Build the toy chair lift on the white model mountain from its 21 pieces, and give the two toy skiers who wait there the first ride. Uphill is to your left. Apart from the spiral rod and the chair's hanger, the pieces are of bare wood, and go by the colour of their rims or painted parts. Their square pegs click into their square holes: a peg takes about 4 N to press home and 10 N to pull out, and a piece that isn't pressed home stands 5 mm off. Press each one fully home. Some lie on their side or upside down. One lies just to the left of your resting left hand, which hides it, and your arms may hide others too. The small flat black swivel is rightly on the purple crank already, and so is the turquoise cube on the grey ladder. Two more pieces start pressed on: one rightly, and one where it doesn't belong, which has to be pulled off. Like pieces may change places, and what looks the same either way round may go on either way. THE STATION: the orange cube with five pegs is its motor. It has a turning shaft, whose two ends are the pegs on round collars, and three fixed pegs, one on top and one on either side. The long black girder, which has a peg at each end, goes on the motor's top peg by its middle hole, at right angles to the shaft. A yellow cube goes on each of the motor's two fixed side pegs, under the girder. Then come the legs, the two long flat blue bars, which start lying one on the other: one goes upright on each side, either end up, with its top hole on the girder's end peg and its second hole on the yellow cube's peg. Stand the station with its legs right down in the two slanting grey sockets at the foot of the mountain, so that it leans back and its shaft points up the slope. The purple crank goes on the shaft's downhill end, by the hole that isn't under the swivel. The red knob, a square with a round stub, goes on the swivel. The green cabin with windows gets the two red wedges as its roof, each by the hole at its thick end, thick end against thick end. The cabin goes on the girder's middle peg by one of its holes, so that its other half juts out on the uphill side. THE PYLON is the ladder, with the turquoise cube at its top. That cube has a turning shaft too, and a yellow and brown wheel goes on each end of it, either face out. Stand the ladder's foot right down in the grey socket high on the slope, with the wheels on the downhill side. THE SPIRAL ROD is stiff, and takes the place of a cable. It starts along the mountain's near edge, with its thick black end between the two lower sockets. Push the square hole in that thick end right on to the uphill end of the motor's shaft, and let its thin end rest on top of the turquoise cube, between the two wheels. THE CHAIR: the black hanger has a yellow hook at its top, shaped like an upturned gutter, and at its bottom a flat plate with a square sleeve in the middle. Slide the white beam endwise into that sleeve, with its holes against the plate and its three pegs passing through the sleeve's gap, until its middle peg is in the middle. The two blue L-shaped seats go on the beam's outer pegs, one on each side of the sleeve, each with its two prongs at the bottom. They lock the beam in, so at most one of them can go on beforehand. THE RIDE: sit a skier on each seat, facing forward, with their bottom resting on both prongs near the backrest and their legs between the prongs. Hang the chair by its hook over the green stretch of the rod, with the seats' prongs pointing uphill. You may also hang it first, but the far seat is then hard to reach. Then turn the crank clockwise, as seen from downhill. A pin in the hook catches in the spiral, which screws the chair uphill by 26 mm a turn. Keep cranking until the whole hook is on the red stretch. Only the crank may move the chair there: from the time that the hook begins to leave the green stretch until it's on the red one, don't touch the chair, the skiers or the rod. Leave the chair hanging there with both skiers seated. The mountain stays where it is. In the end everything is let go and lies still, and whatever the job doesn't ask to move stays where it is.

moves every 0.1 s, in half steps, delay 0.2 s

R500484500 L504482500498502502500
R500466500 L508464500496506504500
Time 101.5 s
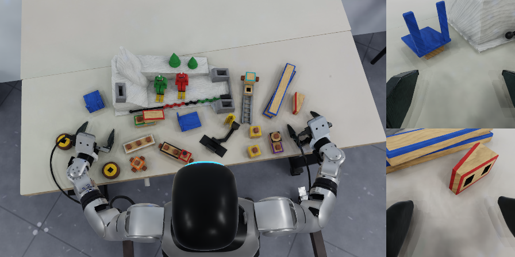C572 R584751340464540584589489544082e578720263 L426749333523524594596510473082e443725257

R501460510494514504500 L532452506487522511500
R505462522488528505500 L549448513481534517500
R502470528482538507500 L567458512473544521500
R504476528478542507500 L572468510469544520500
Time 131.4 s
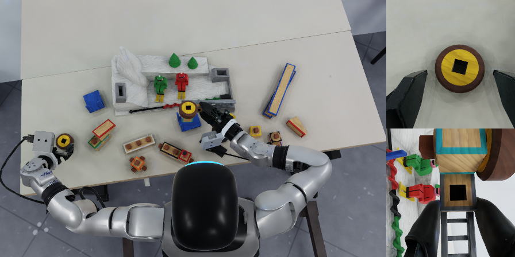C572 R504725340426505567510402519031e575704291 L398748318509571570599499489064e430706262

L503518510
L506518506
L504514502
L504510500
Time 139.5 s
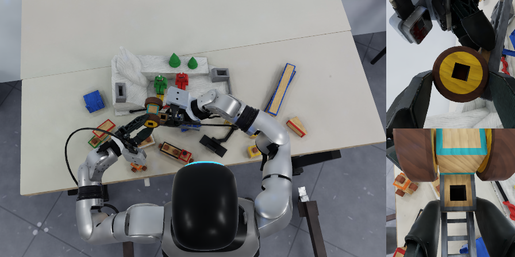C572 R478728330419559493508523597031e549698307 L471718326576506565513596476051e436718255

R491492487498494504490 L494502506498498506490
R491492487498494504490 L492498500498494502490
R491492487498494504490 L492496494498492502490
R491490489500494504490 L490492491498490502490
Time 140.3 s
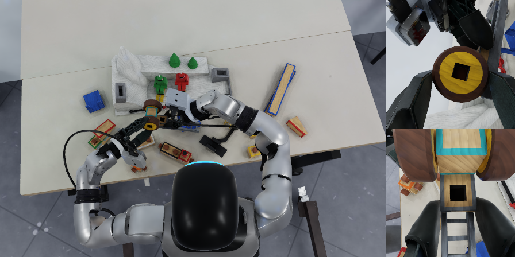C572 R478728328419558490505524597031e549698307 L470718324574510566509596475051e435717252

R500498504 L494492492
R504500508 L496494496
R503500510 L498496500
R504502508
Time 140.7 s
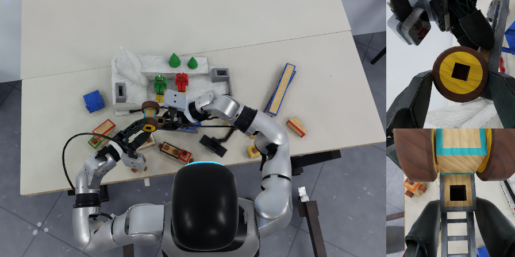C572 R476727327419557488503525597031e549698307 L469717322573511568509596474051e435716250

R504502508
R504502506
R504502506
R504502506
R504504506
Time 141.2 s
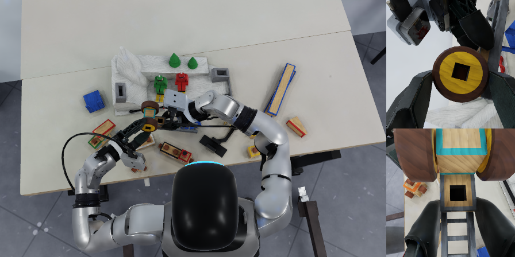C572 R476727327418557488503525597031e548698307 L469716322573512568508596474051e435716250

R504502506
R504502506
R504502504
R504502504
R504502504
R502502504
R502502504
R502502504
hold
L500500500500498500515
L500500500500498500515
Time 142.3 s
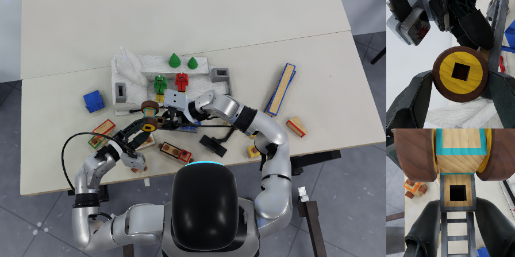C572 R476727327418556488503525597031e548698307 L469716322573512568508596474051e435716250

L500500498502500500511
R498502492 L500496500
R498504492 L500496500
R498502492
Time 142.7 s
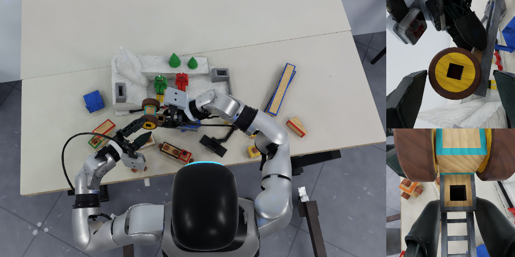C572 R477727329418557490505524597031e549697307 L469717322572513568507596474064e435716250

R500504494
R500502494
R500504498
R518502507514504507490 L487498487
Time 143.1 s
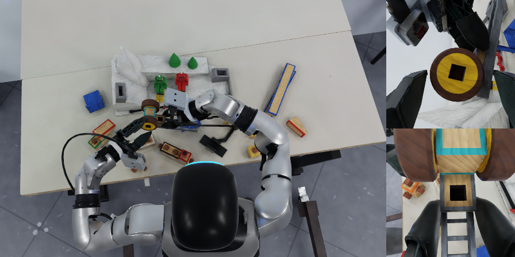C572 R476727328418557489504524597031e549698307 L469716322572512568508596475064e435716249

R533498518531508514490 L471496474
R539484526547512521490 L472490468495500484500
R529468528555510527490 L481482475494500470500
R525458527558510531490 L503480488488500453500
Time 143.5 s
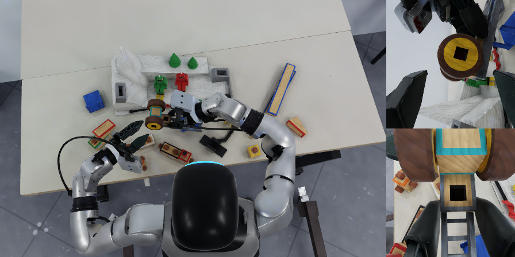C572 R481728330416555497507515599031e554700305 L466717319572513568508596473064e435715248

R523452525560510535490 L516482499485498443500
R517442519560508537490 L526488507481498437500
R513434515558506539490 L530488508481498435500
R510428507556504543490 L532488508481500435500
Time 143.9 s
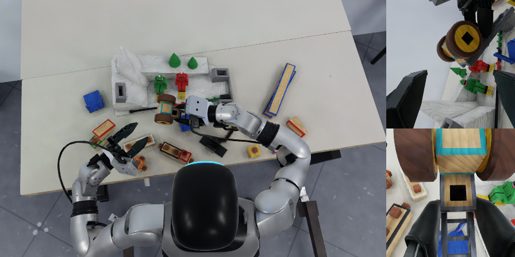C572 R486724334409538518513485598031e564705299 L466714318572498569533589468064e436716245

R508426500554502545490 L534490508481500435500
R503422490549498549490 L534488510481500437500
R497422482547496551490 L534490508481500437500
R493424476539492552490 L534490508481500437500
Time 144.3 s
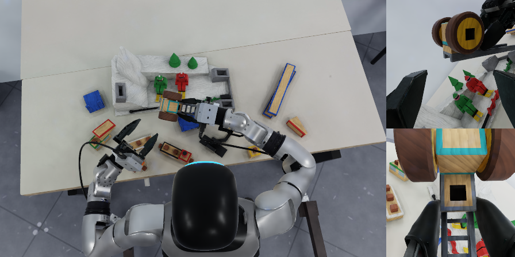C572 R488714335404509528522461589031e568711294 L470712320566478572564567462064e440720245

R492426470535488554490 L534490508481500437500
R490430467527482556490 L536490508481502437500
R488436467521478557490 L536492508481502437500
R481448475511476551490 L536492508481502439460
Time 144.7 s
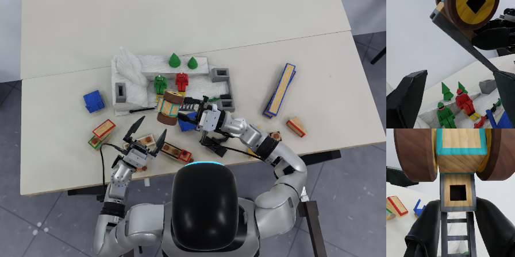C572 R485701331406473520531450581031e563716292 L475710322553463577584535459064e445726245

R479454483506476546490 L536492506483502441460
R490474495501486528490 L528494501488504461472
R500490502499494514490 L520496497495504482492
R506500502 L514496495498504496500
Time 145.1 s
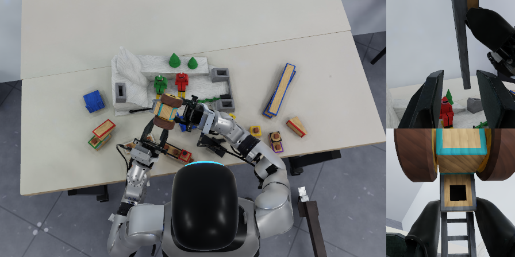C572 R481692327416446504534453582031e552720294 L479709324537455582591500459028e452730245

R502496498 L512496495
R500496498 L512496495
R500496498 L512498495
R500496498 L508498494
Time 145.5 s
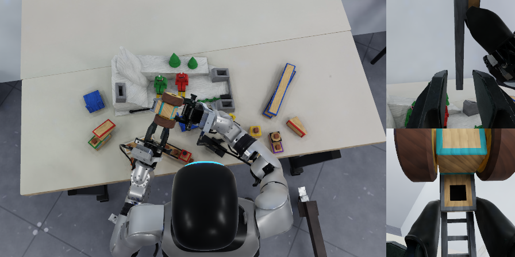C572 R481692327417444504535454582031e549720294 L479709325534455582591495459024e453731245

L506498496
hold
hold
hold
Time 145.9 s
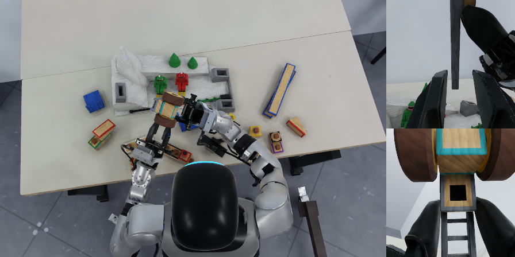C572 R481691327418443504535455582031e549720294 L481709324535455582590494458024e453731245

hold
L501494514500500498500
L501488526
L499490524
L499498522498500498500
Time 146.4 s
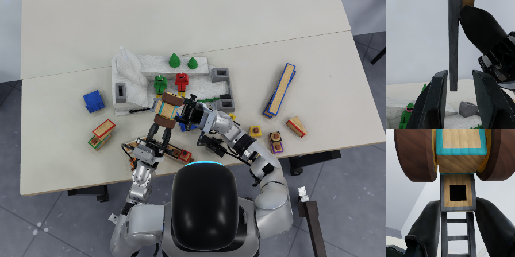C572 R481691327418443503535455582031e549720294 L481708325536454581590494457024e453731246

L501498522
L503494522
L503496520
L499500512
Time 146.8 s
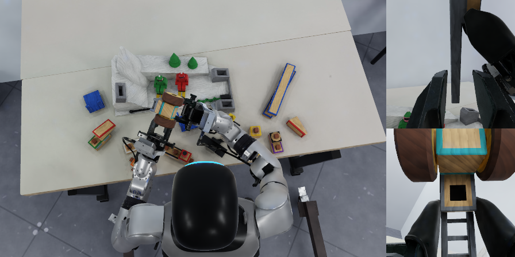C572 R481691327418443503535455582031e549720294 L482706328536453580590495456024e454732250

L499498512
L501498514
L503494518
L501498514
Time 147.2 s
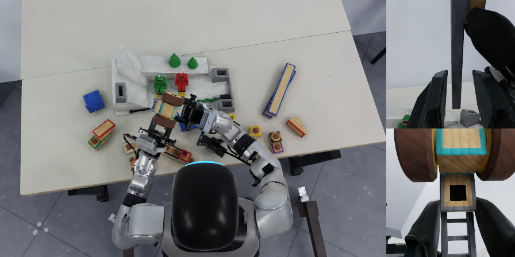C572 R481691327418443503535455582031e549720294 L483705330536453581590494457024e454732252

L500502508
L498504504
L498502504
L496502504
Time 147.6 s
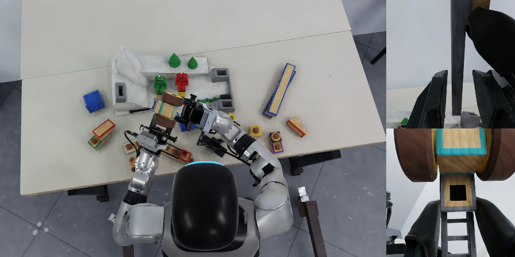C572 R481691327418443503535455582031e549720294 L483704332536453581590494456024e454733254

L496502504498500498476
L498500502498500498476
L500498502500500498488
L502498500500500500491
L500498500500500500491
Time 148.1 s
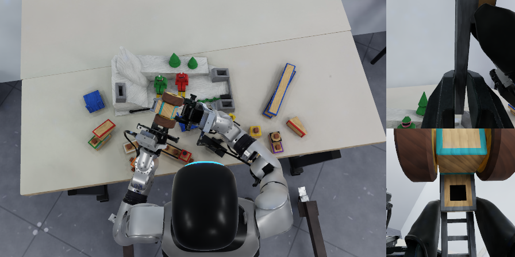C572 R481691327418443503535455582031e549720294 L483704332535454582590493457010e454733254

L500500500500500500491
L500498500
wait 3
R500502498500500500515
R500500498500500500515
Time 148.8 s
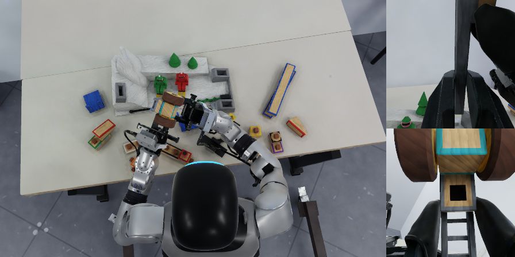C572 R481691327418443504535455582031e549720294 L483704333535454582590493457010e454733254

R500500498500500500511
hold
R500504502
R500504502
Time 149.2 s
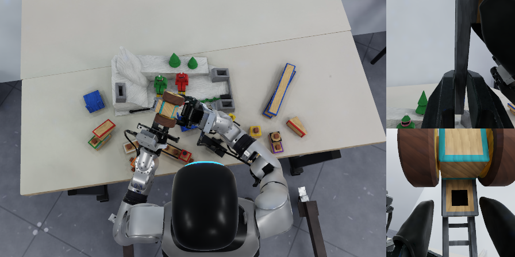C572 R481690327419442503535455582044e549720294 L483705333535455582590493457010e454733254

R500504502
R500504502
hold
R518514501 L484496503498498502491
R534524502 L470492506496494504491
R548538505490500501500 L447486511492488508491
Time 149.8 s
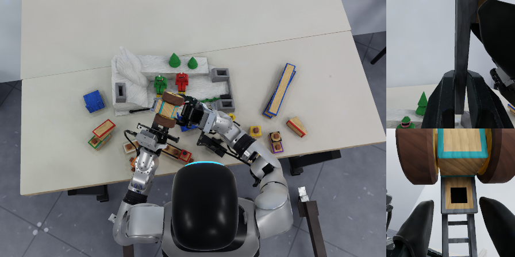C572 R481691327418442504535455582044e550720294 L483704333535454582590493457010e453732254

R551544511478500503500 L433484516487484509491
R535550520460502502500 L406480529479474517491
R517550525446502501500 L388478540473464521491
R501548528436502499500 L391490550467456526491
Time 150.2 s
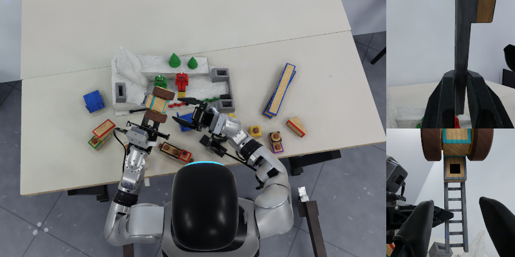C572 R489699328418444509535462586044e554722290 L474702335533460586593497463010e448729254

R498550530432504498500 L405502555464452528491
R496552530432504498500 L437522561462452530491
R497552528432504498500 L459540564462450530491
R497552528432502498500 L493558560464454528491
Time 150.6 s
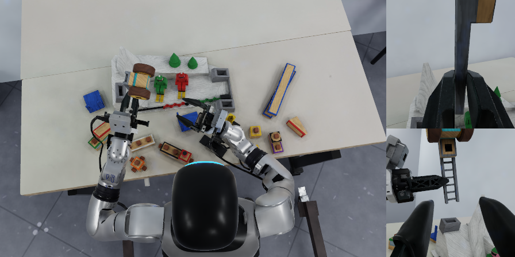C572 R490708333418453531538495592044e558724286 L459700343516481597599508486010e440722259

R497554528432502498500 L509574555464458528491
R497550524438502499500 L510576537473468523491
R499546522444502499500 L503572522481478517491
R499528512466502500500 L493544510491486510491
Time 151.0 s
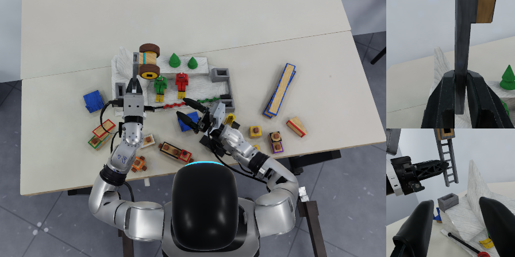C572 R490717338418470549541530586044e560724284 L460707353495500600598521505010e441720271

R500512506484502501500e496506494 L490514505498492506491
L490496503
R502494502 L490494503
R502494500 L488494503
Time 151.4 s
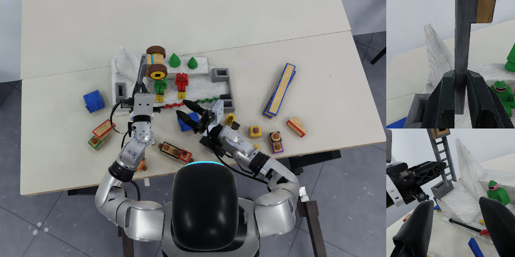C572 R489723340419481555542546578044e561724284 L461715354489506599596527509010e444722273

R500494500 L488492503
R500496500 L490494503
L492494502
L494498502
